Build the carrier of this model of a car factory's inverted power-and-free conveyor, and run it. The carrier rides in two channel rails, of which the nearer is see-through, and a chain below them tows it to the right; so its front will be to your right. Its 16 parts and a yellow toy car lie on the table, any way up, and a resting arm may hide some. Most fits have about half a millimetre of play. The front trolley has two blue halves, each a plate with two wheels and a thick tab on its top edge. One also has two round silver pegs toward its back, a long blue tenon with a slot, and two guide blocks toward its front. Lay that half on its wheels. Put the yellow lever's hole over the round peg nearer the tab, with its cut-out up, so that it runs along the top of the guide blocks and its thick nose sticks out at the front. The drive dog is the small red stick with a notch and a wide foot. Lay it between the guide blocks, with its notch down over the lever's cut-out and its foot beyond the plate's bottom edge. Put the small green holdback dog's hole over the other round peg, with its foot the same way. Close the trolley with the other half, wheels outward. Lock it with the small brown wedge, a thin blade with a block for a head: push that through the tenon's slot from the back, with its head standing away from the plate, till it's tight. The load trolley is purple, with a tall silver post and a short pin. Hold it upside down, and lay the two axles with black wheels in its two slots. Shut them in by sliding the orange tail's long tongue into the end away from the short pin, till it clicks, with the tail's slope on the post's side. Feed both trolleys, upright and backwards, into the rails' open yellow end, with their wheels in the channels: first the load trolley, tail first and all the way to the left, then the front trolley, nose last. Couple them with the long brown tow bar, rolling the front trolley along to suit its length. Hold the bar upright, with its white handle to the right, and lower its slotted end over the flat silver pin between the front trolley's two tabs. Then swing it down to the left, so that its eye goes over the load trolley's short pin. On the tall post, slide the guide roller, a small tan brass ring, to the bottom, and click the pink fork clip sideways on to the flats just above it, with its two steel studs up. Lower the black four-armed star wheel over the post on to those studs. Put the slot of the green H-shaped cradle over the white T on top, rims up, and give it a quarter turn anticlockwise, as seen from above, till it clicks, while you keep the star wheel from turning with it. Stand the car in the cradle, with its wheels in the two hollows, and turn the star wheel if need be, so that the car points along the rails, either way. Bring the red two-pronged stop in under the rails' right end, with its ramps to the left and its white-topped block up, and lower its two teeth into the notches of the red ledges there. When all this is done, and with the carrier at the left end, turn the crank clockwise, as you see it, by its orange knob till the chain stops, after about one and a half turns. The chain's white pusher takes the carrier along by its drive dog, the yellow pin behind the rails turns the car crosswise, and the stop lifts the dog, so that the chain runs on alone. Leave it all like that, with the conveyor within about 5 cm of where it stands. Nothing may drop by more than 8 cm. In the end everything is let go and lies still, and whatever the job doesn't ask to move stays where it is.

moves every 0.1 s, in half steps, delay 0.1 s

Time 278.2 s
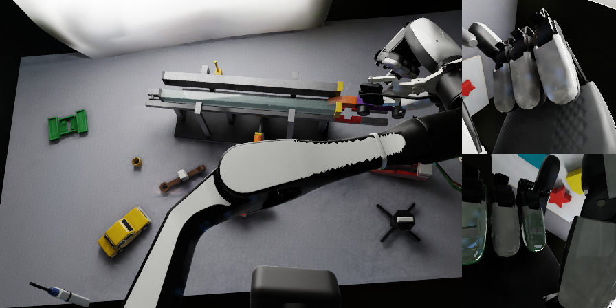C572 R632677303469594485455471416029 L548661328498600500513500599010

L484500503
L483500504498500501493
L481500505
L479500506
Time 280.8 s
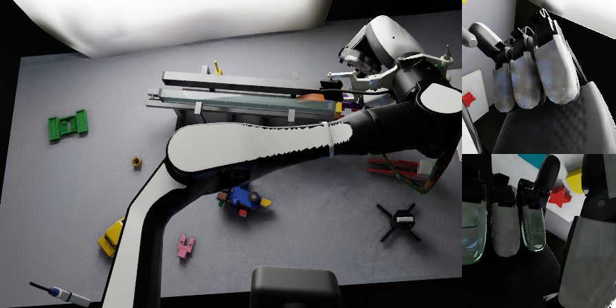C572 R632677303469594485455471416030 L534661330498600500514501599010

L484500503
L484500503
L484500503
L483500504
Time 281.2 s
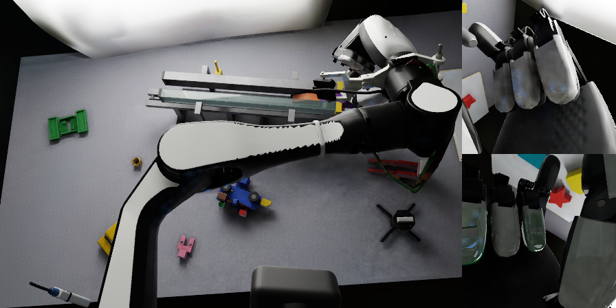C572 R632677303469594485455471416030 L532660330498600500514501599010

L484500503
L484500503
L484500503
L484500503
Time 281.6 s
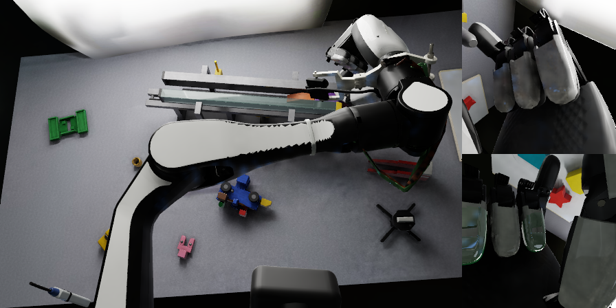C572 R632677303469594485455472416030 L529660330498600500514501599010

L484500503
L483500504
L484500503
L484500503
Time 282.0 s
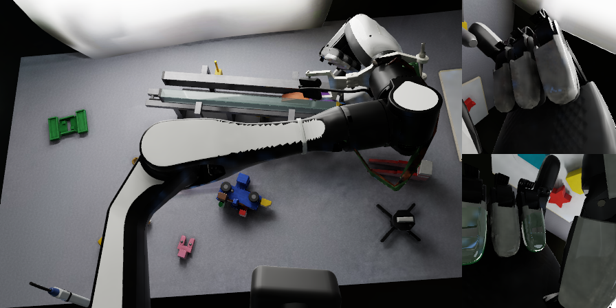C572 R632677303469594485455472416030 L526660331498600499514501599010

L484500503
L484500503
L484500503
L484500503
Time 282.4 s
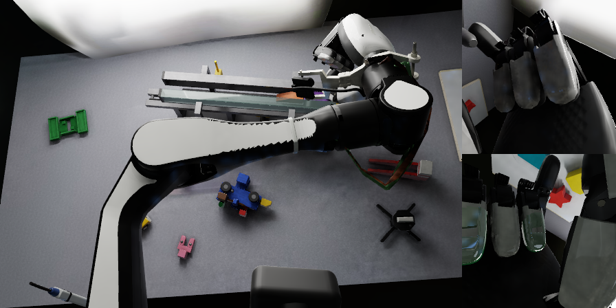C572 R632677303469594485455472416030 L524660331498600499514501599010

L484500503
L484500503
L483500504
L487500503
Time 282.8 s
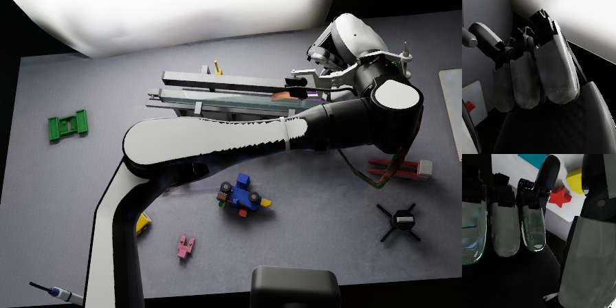C572 R632677303469594485455472416030 L521660332498600500513501599010

L487500503
L484500503501502502494
L484500503
L487500503
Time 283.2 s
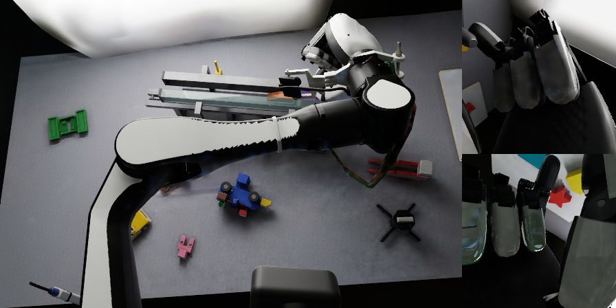C572 R632677303469594485455472416030 L519660332498600500514500599010

L494500502
hold
hold
hold
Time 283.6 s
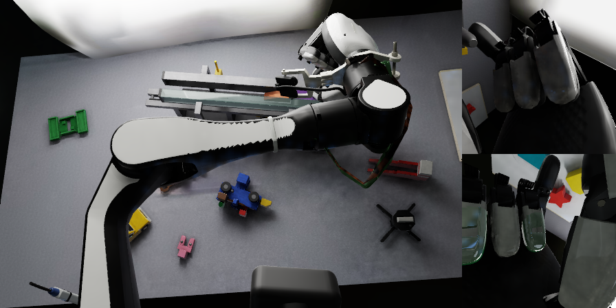C572 R632677303469594485455472416030 L519660332498600500514500599010

L468500505
L439500508
L442500508
L436500511
L432500509
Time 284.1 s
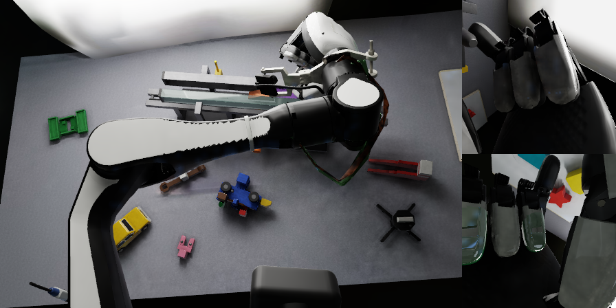C572 R632677303469594485455472416030 L508660333498600500515500599010

L448500506
L439500508
L434502507
L450502505
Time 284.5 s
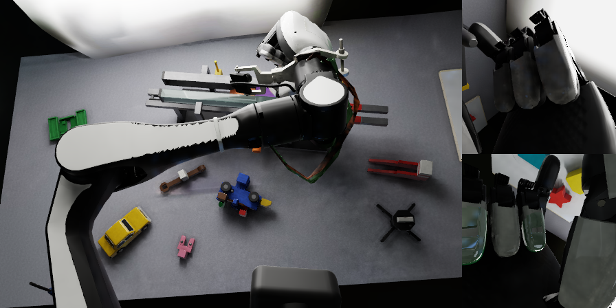C572 R632677303469594485455471416030 L499660335498600500515500599010

L438502506
L432502509
L448502506
L438502506
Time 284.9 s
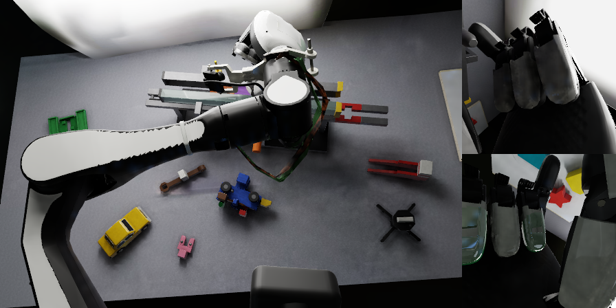C572 R632677303469594485455471416030 L488660336497600500514500599010

L431502507
L450502505
L441502507
L434502507
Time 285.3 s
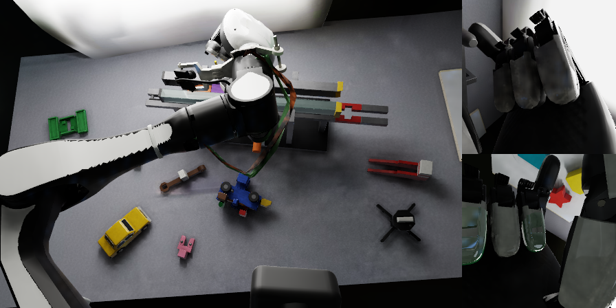C572 R632677303469594485455472416030 L478660338497600500514500599010

L447502505
L440502505
L443502505
L448502506
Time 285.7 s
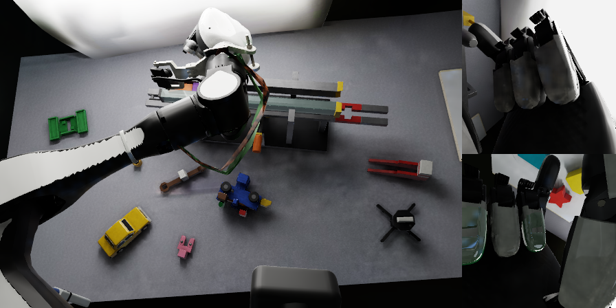C572 R632677303469594485455472416030 L468660339498600500515500599010

L453502505
L461502503
L468502502
L473502501
